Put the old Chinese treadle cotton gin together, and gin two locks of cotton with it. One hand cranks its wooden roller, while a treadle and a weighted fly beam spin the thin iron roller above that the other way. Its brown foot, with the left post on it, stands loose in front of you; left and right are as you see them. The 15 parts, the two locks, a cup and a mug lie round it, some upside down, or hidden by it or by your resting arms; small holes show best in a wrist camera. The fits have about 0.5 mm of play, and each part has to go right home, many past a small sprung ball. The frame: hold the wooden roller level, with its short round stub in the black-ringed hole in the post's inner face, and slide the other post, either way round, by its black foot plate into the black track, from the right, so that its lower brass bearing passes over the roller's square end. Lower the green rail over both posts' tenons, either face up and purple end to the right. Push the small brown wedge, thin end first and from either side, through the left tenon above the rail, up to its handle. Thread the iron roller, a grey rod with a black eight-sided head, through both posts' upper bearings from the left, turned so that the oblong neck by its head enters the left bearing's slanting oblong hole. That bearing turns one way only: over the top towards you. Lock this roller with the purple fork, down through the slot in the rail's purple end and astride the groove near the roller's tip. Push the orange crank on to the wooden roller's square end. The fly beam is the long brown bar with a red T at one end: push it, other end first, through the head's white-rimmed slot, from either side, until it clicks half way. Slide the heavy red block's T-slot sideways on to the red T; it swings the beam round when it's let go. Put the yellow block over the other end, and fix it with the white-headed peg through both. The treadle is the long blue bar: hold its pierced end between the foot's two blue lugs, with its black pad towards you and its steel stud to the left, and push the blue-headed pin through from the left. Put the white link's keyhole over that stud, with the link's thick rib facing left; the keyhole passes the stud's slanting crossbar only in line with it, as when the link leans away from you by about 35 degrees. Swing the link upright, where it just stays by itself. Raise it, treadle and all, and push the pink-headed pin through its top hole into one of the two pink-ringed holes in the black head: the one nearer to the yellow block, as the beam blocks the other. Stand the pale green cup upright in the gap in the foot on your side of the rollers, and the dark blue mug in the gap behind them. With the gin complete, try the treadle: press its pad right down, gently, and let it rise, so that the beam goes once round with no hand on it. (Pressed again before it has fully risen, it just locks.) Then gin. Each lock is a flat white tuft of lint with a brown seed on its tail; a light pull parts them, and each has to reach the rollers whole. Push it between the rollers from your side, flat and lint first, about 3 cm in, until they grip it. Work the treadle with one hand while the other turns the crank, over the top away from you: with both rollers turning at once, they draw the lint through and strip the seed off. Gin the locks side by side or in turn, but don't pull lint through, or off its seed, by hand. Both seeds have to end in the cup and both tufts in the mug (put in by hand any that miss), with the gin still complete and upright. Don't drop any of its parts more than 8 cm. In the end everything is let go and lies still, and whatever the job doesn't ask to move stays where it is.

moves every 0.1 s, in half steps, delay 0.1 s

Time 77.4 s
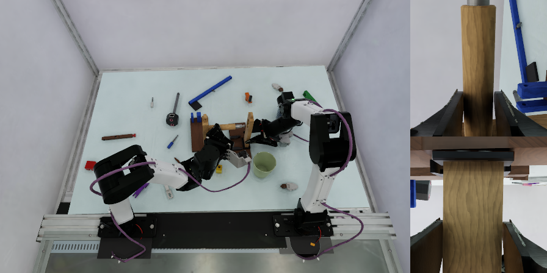C560 R534729381433574494506498400040 L510705381547516587500598482021

R491502508507498503490
R491502508506498501490
R491502506
R493502505
R493502505
R493502505
R495502505
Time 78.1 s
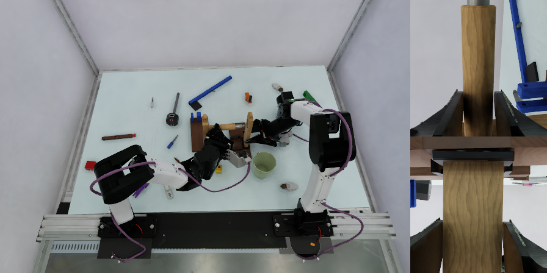C560 R533729381433574494506498400040 L510705381547516587500598482021

R494502503
hold
hold
hold
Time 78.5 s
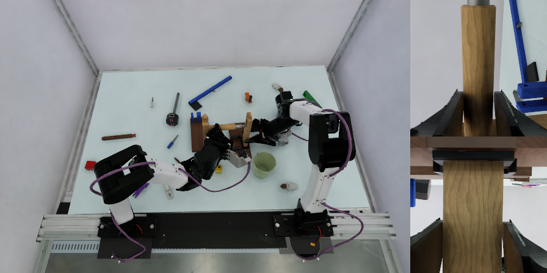C560 R532729382433574495507500400040 L510705381547516587499598482021

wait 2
R498502500
R494502501501500504490
R490502500
R486502499
R481502497
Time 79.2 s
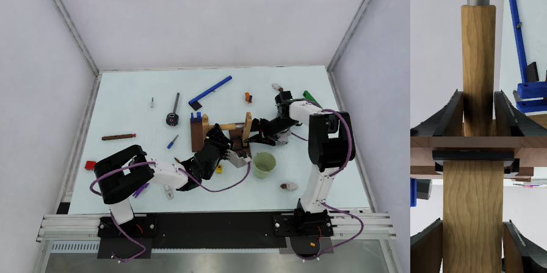C560 R532729382433574496506500400040 L510705381547516587499598482021

R479502496
R479502496
R479502496
R479502496
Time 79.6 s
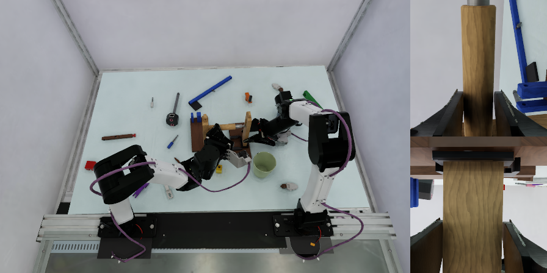C560 R532729382433574496505499400040 L510705381547516587499598482021

R481502495
R481502495503496504490
R481502495503496504490
R481502495503496504490
R481502495503496504490
R481502495503496504490
R481502495503496504490
R481502495503496504490
R481502495503496504490
R481502495503496504490
R489502498
R496502499502498502490
R500502500500498500490
R504500501
R510502500
R514502499502496502490
R518502497505494503490
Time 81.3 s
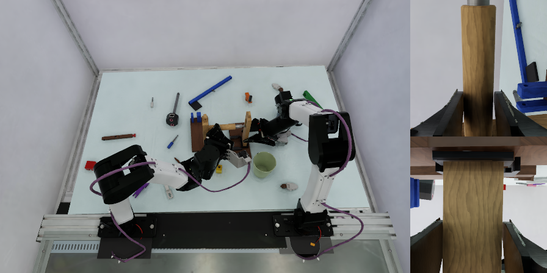C560 R532729382433574496505499400040 L510705381547516587499598482021

R516502497503494504490
R514502497
R514502497
R514502497
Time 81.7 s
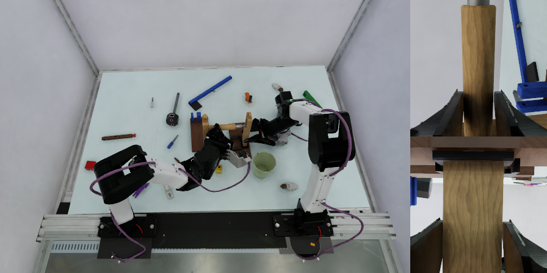C560 R532729382433574496507500400040 L510705381547516587499598482021

R514502497
R514502497
R514502497
R512502498
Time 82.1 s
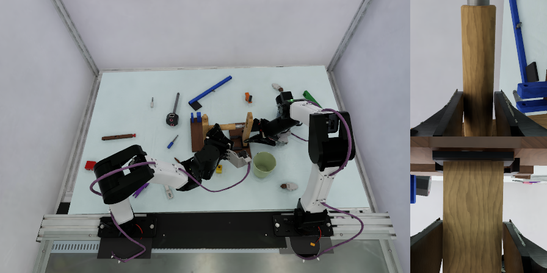C560 R533729382431572496507501400040 L510705381547516587499598482021

R508502499
R504502499
hold
hold
